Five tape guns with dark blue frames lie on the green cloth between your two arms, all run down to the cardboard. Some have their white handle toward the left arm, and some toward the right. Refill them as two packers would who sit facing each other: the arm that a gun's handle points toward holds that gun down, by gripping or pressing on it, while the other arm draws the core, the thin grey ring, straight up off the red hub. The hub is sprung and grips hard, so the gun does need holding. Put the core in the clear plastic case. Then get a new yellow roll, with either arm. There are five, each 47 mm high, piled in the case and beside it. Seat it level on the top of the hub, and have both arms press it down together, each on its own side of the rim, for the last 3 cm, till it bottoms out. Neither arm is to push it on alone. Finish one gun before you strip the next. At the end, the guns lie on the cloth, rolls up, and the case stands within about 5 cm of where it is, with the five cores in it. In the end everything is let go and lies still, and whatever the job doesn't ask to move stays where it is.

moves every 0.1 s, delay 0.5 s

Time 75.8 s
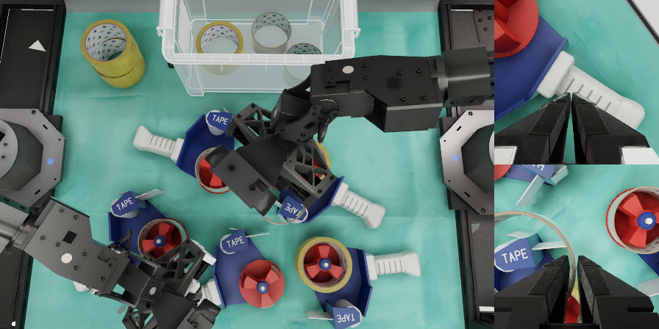C579 R507631267472592472426498567002 L481654221540585466441495419000

R510482573501477498500 L501480511500488496500
R510486570501478499500 L501481510500489496500
R508497557501482500500 L502481508500491496500
R508506546502485501500 L504481506500492496500
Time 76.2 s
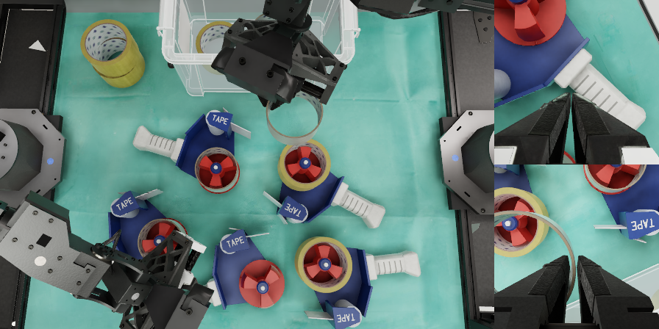C579 R511622294484593466410500543002 L481649224548583472456495410000

R509524532503489503500 L503483507500492497500
R511538523503492504500 L503483506500492497500
R511547514502495504500 L504483505500493496500
R511543509502497504500 L504484504500494496500
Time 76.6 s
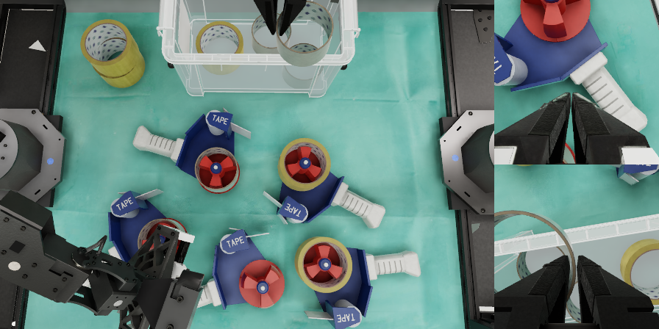C579 R515617321495593463401502516002 L482644227554582479471495404000

R507529504502499503500 L505487501500496497500
R503517501502500503500 L504489500
R501502499 L505490499
R500495498 L505490499
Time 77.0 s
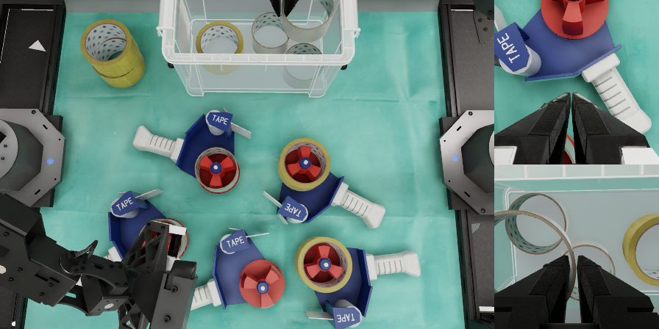C579 R519630334498593464400499503001 L482642230556582486482496402000

R500490497 L505490498
R500489497 L505490498
R499488497 L505490498
R499487497 L503492499
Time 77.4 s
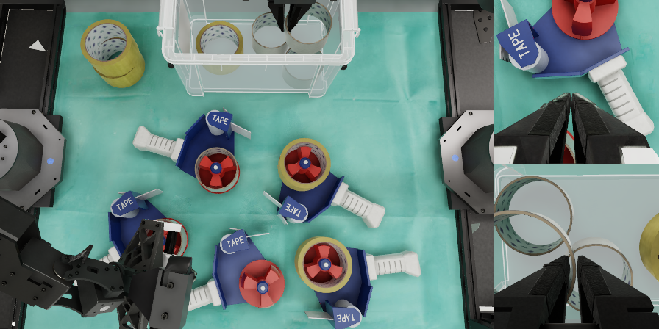C579 R521644336497594466400498502001 L481641232557581489486496401000

R500490497 L502494500
R500494498 L502496500
R500498499 L501499500
hold
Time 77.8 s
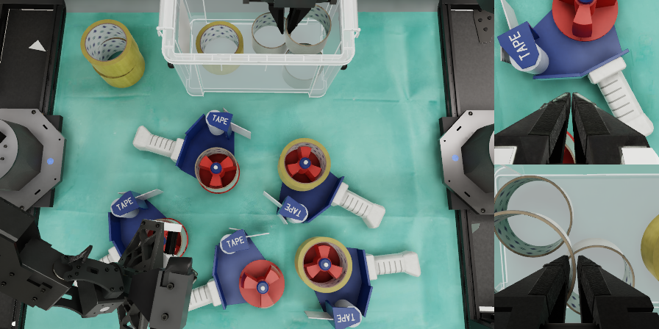C579 R521644336497594466400498503001 L482640231558581489486497401000

hold
hold
R500515501499499499500
R500530502498499498500
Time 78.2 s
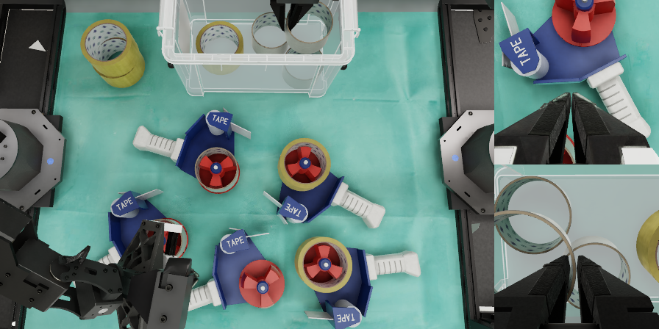C579 R521642336495594467400496502001 L483639231559580489486496401000

R499535502
R499535500
R500524500
R500516500
R500511500499500499521
R501510500499500499521
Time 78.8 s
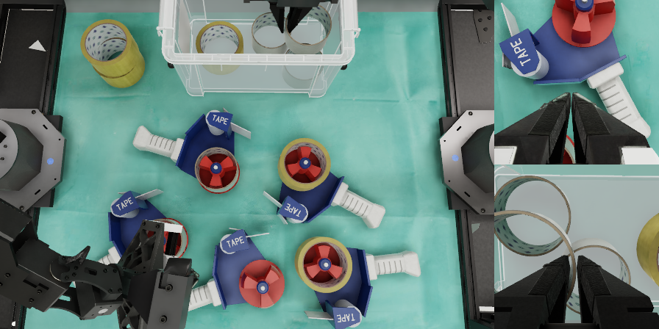C579 R521645336496594466400496501001 L483639231559580489486496401000

R501510500499501498515
R501509500
R501507500
R500504501
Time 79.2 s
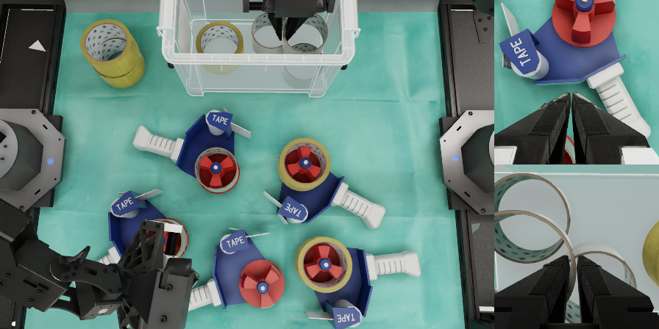C579 R521650336496594466400496501004 L483639231559580489486496401000

R500502501
R499484502501501501500
R497466503502500503500
R490458502503505503500
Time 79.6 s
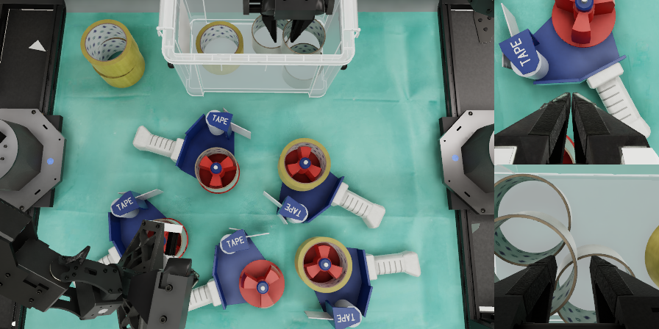C579 R521652336497594465400497501021 L483638231559580489486496401000

R483454499503510504500
R467463495502521503505
R455472491501529502505
R449479487500530503500
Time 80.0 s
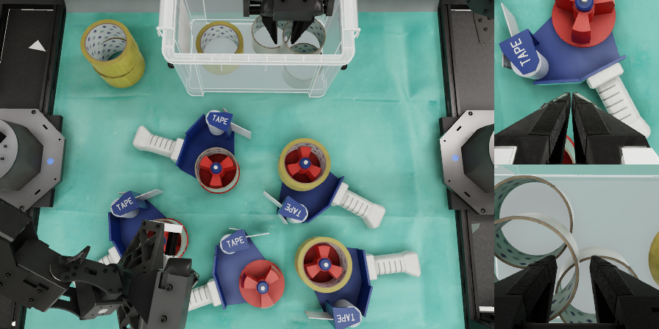C579 R522651336498593464400498501021 L483638231559580489486496401000

R449485486500528503500
R460494489500521503500
R470502492501515503500
R482508495501508503500
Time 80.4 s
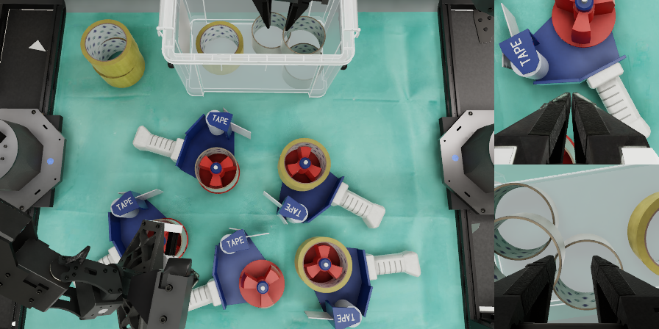C579 R515641336491594467402498522024 L483638231559580489486496401000

R488508497501503503500
R495506497
R496502496
R497499496
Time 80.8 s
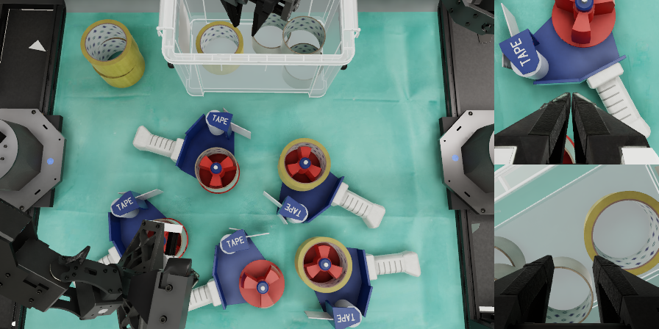C579 R500639331481594472415499553026 L483638231559580489486496401000

R497499496
R497499496
R497499496
R498499496
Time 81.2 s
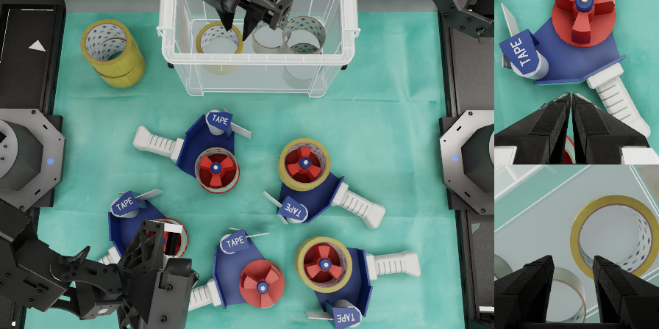C579 R497642331478594474418497557026 L483638231559580489486496401000

R498499497
R499498498
hold
hold
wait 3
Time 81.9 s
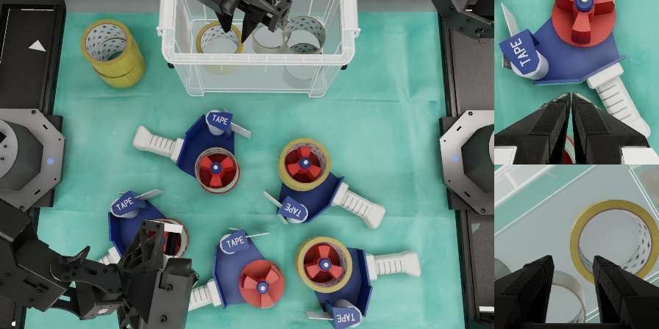C579 R496642330478594474418496557026 L483638231559580489486496401000

hold
R501515500500500499500
R502531499499500498500
R501544499
R501551499
R501548499
R502544499
R502535499
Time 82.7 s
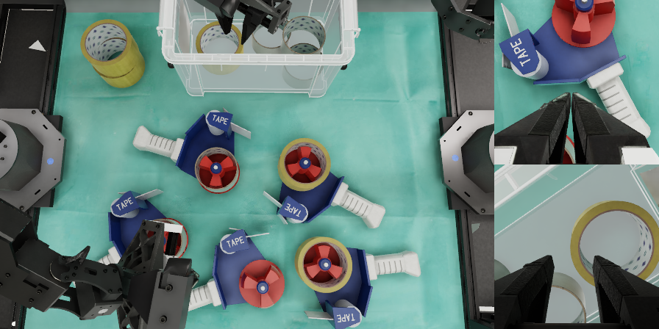C579 R496644330478594474418497557026 L483638231559580489486496401000

R502527500
R501516500499500499475
R502510500499500499475
R502506500499500499487
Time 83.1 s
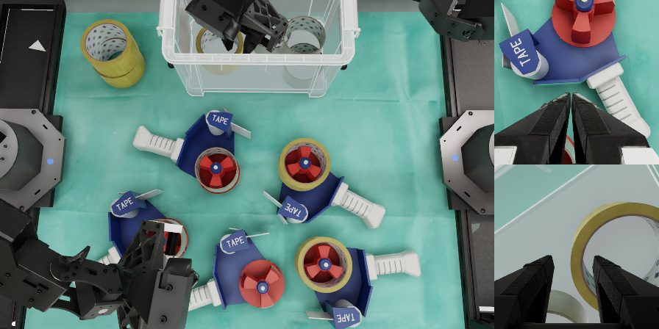C579 R496658330479594474418497557026 L483638231559580489486496401000

R502506500499500499494
R502506500499500499495
R502506500499500499495
R500487501500500500495
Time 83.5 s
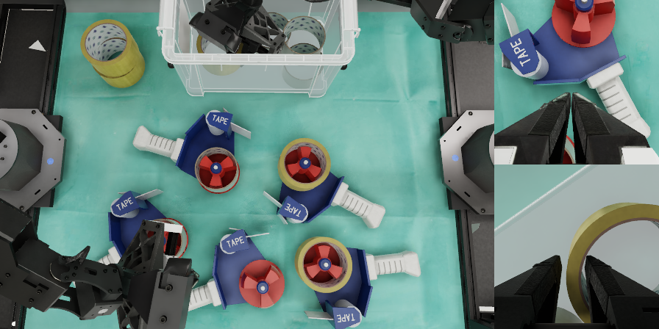C579 R496665330479594474418497557011 L483638231559580489486496401000

R498467503501500501495
R498448503
R496431504503502503495
R501416500504506505495
R507409496504510505495
R506406493505512506495
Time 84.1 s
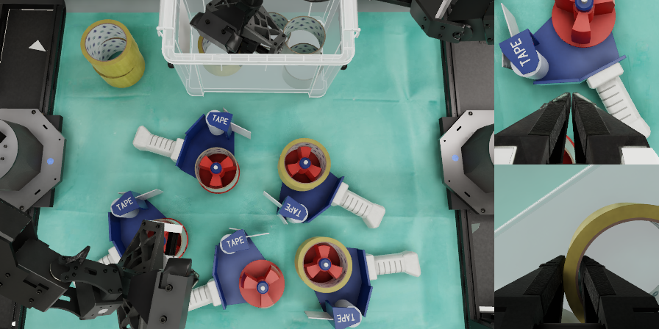C579 R497665329480594472417499556006 L483638231559580489486496401000

R504408491506513507495
R502425482505510507495
R503439473504507506495
R504460455503504504495
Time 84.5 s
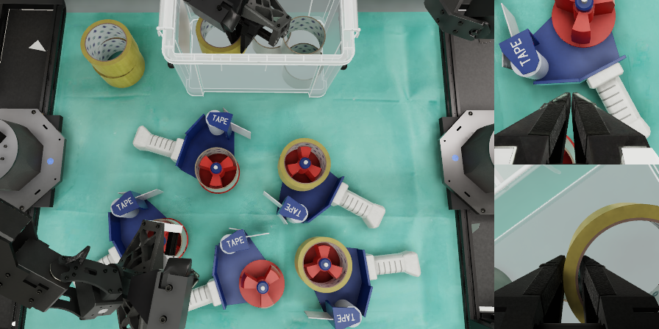C579 R498648329480594473420500560006 L483638231559580489486496401000

R506474439502503502495
R506485426502502502495
R506490420502502502495
R507496420501503502495
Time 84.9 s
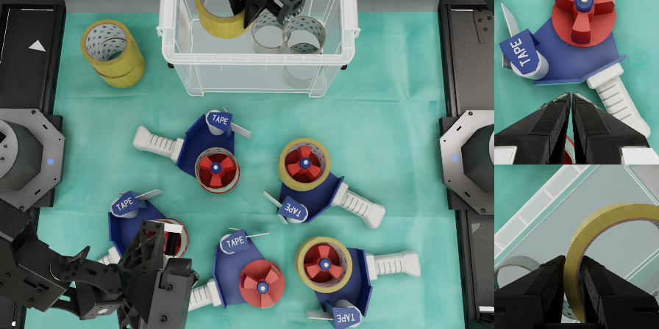C579 R499624325473594480429495571006 L483638231559580489486496401000

R508500422500504502495
R509504425500505502495
R508507425500506502495
R508509425500506502495
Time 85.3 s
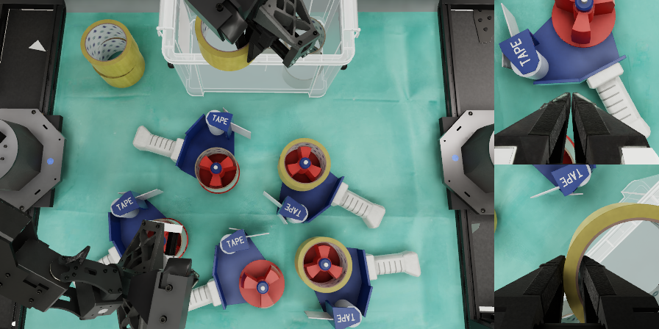C579 R501619304473595483433494574006 L483638231559580489486496401000

R508510424499506502496
R508515425499506502496
R507520426500506501496
R507521426500506502496
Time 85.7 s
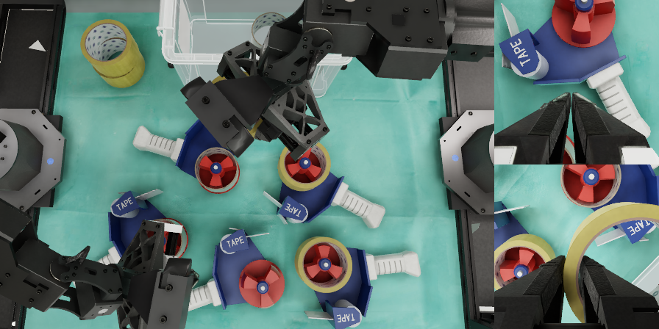C579 R503622276473595484437495577006 L483638231559580489486496401000

R507525427500506501496
R506524429500506502496
R504522431500506503496
R501521445500504503496
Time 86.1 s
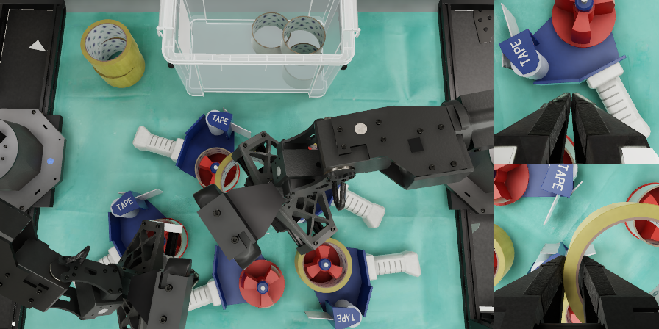C579 R507628249473595485443497582006 L483638231559580489486496401000

R497520458499503504496
R494516478499502504496
R492513491499502504496
R492506498500501504496
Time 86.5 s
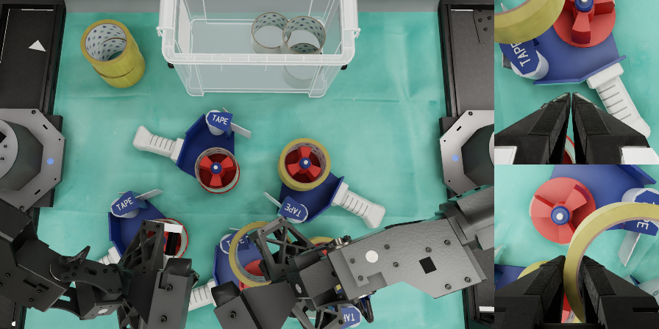C579 R511638224472595488451497587006 L483638231559580489486496401000

R495503501
R496499501
R496498501
R497498501
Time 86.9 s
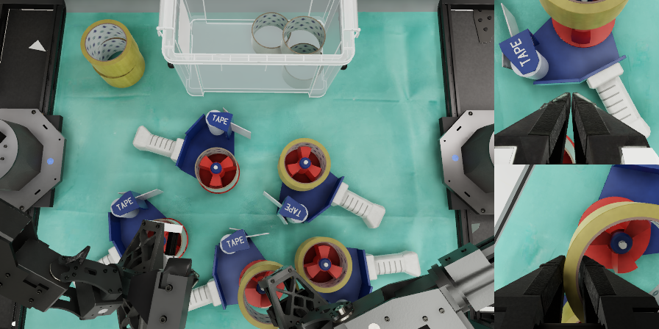C579 R512646210471595488453497588006 L483638231559580489486496401000

R497498501
R497499501
R498499500
hold
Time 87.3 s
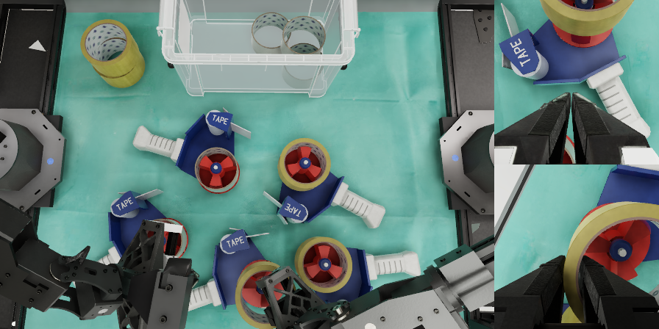C579 R511647210469594488454496589006 L483638231559580489486496401000

hold
hold
R501513501499500498496
R502527502499500495496
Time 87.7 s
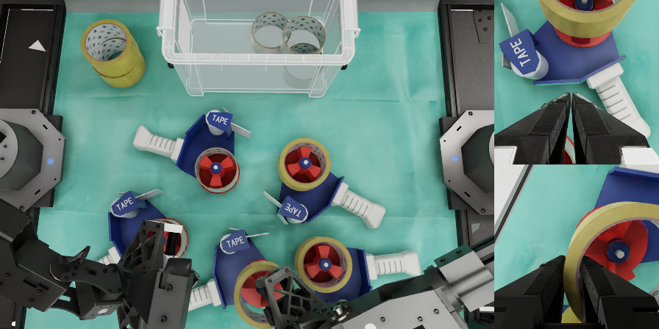C579 R511647210468594489454495589006 L483638231559580489486496401000

R502531503500500496496
R501527504
R500520504
R500516504
R501511503
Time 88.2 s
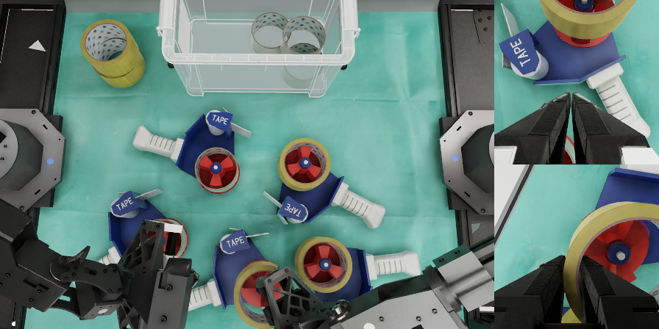C579 R511649210469594488454496589006 L483638231559580489486496401000

R502507502
R502506503500500498517
R502506503500500498517
R502506503500500498512
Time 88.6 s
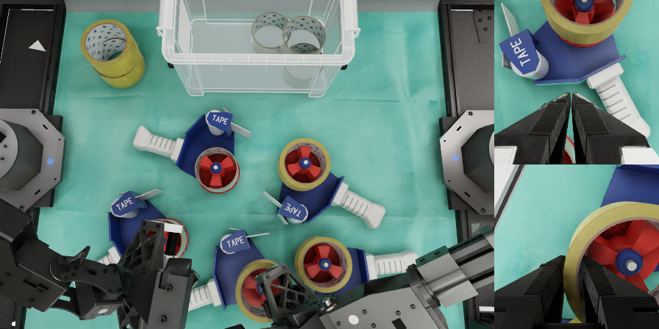C579 R511657210470595488454497589006 L483638231559580489486496401000

R501504503
R500502503
R500502503
R500502503
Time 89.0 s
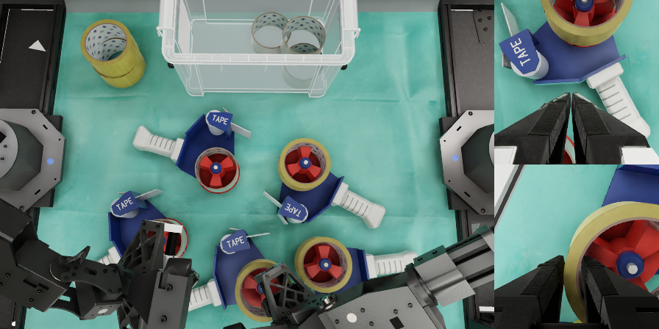C579 R511658210471595487454498589014 L483638231559580489486496401000

R498483502500500501500
R497463500499500502500 L500499499
R499452503499503504500 L504500498501500501514
R499443503497505507500 L509501496501500501507
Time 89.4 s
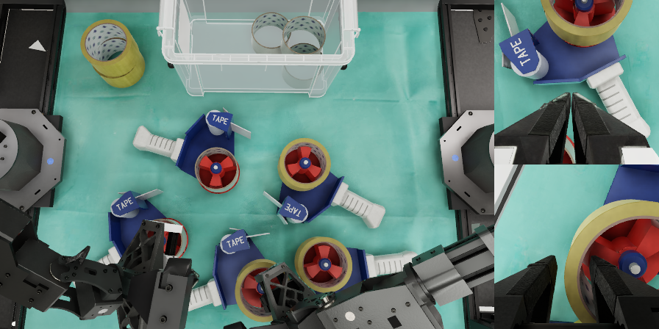C579 R511658210471595487454498589021 L483638231559580489486496401000

R505450509496512512493 L525504489501500501508
R510459516495519516493 L538507484
R513477517496520517494 L542514485
R513489512497516516500 L539520488
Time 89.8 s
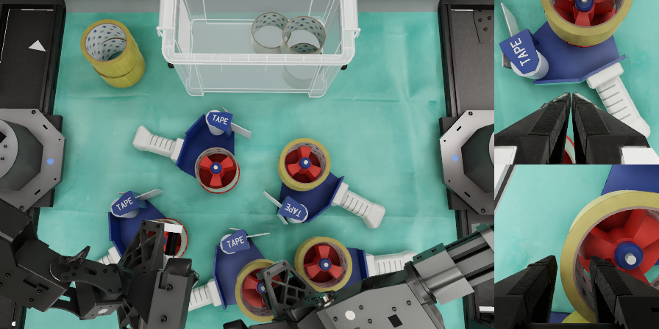C579 R512656212474596489454498589021 L483638231559580489486496401001

R509500504498507511500 L525523494500498500500
R504505498499501507500 L513522498
R501501496499499504500 L506514500
R501497494499499503500 L503510502
